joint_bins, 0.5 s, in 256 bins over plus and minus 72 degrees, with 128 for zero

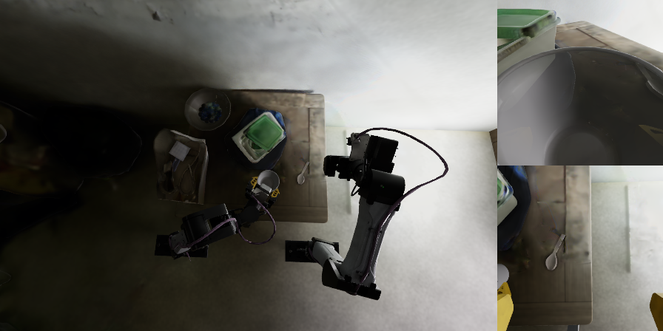R joints -13 78 97 -83 -6 -10, 280 -304 303, 46 0 -89, -1 -100 0, 94. L joints -66 119 29 75 -36 -8, 255 -72 51, 86 -47 -21, -48 -87 -1, 73. Camera 59 -27 1050, 26 3 -96, 4 -100 -2

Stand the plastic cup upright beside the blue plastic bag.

128 128 128 128 128 128 255 128 131 129 129 128 127 193
